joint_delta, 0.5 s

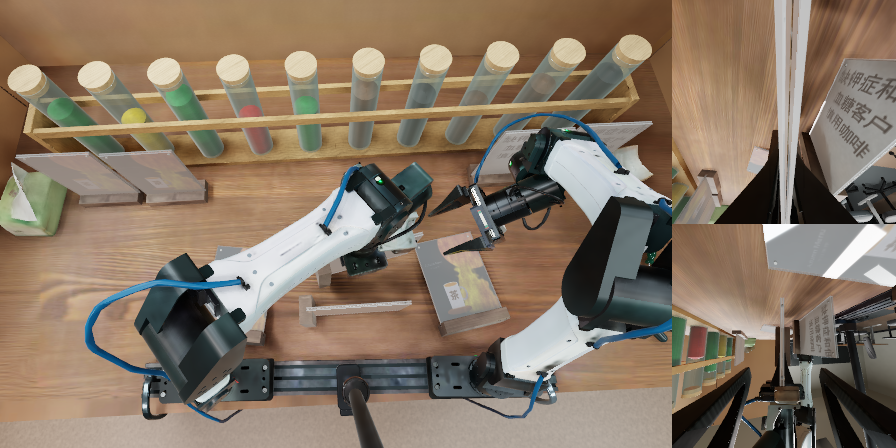R joints -10 110 71 -87 -48 48, 250 -171 143, -23 81 -54, -96 -26 2, 71. L joints -52 108 88 -75 -1 25, 211 -6 135, -4 8 -100, -97 -25 2, 6. Camera 62 27 786, 31 -1 -95, -2 -100 0

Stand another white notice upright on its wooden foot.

R500500500500500500501 L490499522492497484494
